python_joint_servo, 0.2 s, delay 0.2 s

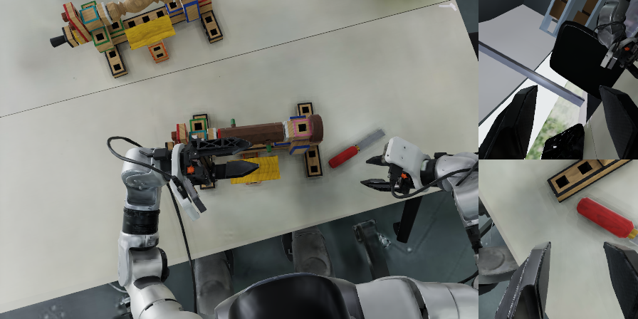R joints 20 -75 -18 -10 41 23 66, 193 -237 65, 26 64 -72, 82 -55 -19, 39. L joints -42 28 -15 12 -27 -51 -69, 241 -3 246, -14 -96 22, -46 -13 -88, 50. Camera 146 32 834, 16 -4 -99, -22 -98 0
right.servo_j([0.346, -1.315, -0.313, -0.170, 0.710, 0.405, 1.159])
right.gripper.move(0.039)
left.servo_j([-0.736, 0.482, -0.253, 0.211, -0.463, -0.896, -1.211])
left.gripper.move(0.050)

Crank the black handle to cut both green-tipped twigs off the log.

right.servo_j([0.016, -1.389, -0.034, 0.023, 0.518, 0.149, 1.355])
